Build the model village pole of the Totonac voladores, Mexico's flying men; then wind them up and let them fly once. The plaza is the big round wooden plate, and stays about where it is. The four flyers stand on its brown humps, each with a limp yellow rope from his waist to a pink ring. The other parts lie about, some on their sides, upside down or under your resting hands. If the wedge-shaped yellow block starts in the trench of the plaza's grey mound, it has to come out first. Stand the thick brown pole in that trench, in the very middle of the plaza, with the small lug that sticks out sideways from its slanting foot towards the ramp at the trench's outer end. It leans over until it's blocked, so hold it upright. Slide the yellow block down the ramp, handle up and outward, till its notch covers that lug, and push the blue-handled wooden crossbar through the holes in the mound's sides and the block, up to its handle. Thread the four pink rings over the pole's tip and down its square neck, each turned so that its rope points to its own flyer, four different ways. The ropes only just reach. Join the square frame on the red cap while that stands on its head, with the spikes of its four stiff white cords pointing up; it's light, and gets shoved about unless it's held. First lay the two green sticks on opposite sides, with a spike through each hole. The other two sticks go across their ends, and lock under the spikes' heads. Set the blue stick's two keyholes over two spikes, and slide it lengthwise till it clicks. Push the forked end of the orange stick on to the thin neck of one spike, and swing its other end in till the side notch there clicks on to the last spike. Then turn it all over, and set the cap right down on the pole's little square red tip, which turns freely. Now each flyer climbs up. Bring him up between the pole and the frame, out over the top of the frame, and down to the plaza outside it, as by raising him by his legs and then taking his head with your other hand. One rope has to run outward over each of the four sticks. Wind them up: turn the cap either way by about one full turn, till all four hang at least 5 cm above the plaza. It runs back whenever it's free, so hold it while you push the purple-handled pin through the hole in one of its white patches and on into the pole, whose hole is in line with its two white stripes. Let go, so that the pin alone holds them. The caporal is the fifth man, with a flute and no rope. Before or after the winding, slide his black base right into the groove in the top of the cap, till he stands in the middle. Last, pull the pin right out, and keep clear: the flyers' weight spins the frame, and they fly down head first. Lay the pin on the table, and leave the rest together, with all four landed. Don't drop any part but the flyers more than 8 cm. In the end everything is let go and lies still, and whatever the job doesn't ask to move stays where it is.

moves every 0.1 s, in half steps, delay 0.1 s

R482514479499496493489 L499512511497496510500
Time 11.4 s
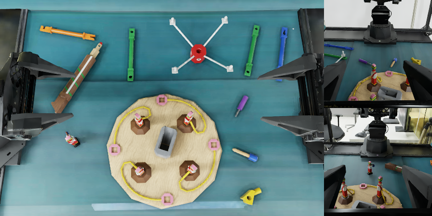C574 R540618287400500497497498600070 L458617288600501504504498400070

R465528460499492488489 L497524523495492518500
R452536442497488485494 L496530532492488523500
R464518458494492490500 L498514529495488513500
R474524459497492489491 L500508530493488512500
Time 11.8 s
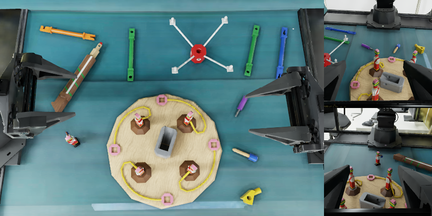C574 R535625280401509492492498600059 L457623290599513507508495400070

R479534455498490487491 L499510531491488516500
R480546441498486483495 L501516537491486520500
R486528458499490490500 L500508530494488515500
R498530462500490491494 L501506528492488514494
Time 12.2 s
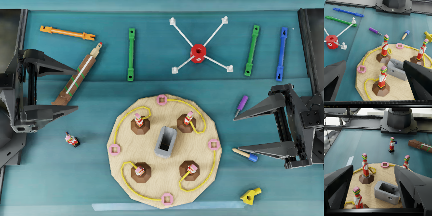C574 R532634272403519486486501599051 L457628294596525513515493401070

R508540461500490491494 L502510530491488516494
R515554451500488487500 L500514534491486520500
R514544462501490489500 L501506528495488513500
R516546463499490488500 L502504526493490512500
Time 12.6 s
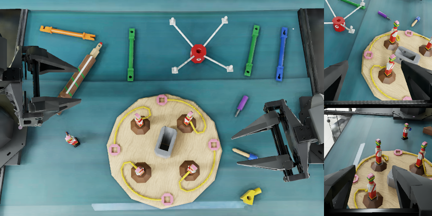C574 R534641265405526480480503598045 L456632298591537517522490403064

R518554462500490487500 L501508528491488516500
R520564454500488484500 L501514532490486519500
R516546466499492488500 L502504526493490512500
R516546466499492488492 L502504526494490515500
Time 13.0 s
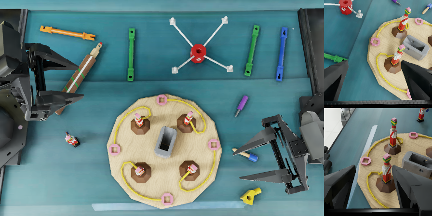C574 R537651259409534475475506597045 L456636302585548520529488405064

R518554462498490487492 L501506528493488517500
R523564453499486486495 L500510530491486520500
R517544464500490491500 L502502526493490512500
R528544470501488489500 L502504526493490512495
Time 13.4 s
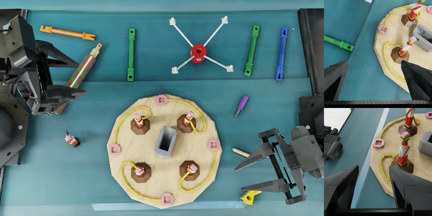C574 R540661253414541470471509595037 L455640305578559522536487407064

R540552472500488484500 L501504528491488516495
R548560469501486482500 L500508530490486519500
R536542476501488489500 L501502523493488512500
R543534487501488489500 L502502526493488512500
